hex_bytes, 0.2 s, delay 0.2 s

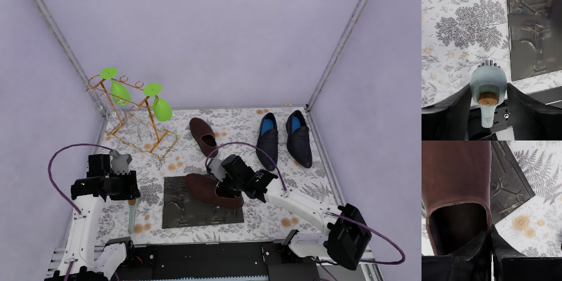R 67 835 355, -42 81 41, 49 -18 85, 3. L -299 815 315, 22 87 44, 98 -21 -6, 43. Camera 973, 0 83 56, 100 0 0

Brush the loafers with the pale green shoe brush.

80080B8097FA7FC7FFFFF800800800800800800FFF
